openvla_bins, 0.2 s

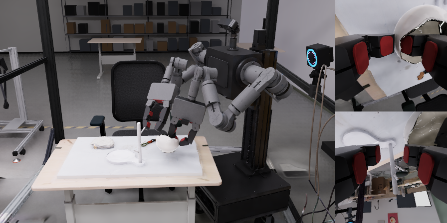R -92 97 1883, -27 92 -29, 84 7 -53, 67. L 71 194 1841, -20 88 43, -93 -31 20, 2. Camera 912, 0 -94 -34

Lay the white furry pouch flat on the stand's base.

93 126 141 137 145 145 218 130 133 124 134 140 133 0
